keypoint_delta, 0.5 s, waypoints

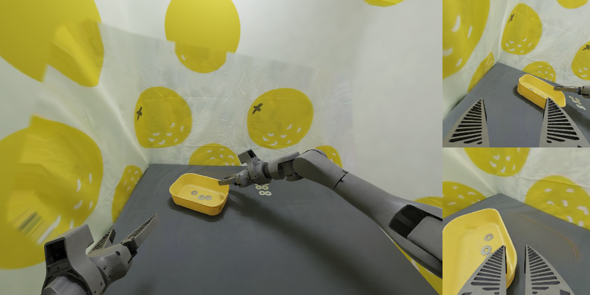R 15 513 647, -64 59 50, 68 12 72, 37. L -238 420 333, -1 36 93, 94 -31 13, 119. Base. Camera 584, 0 47 88, 100 0 0

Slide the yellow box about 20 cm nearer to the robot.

R495508504503503501496502495 L500500500
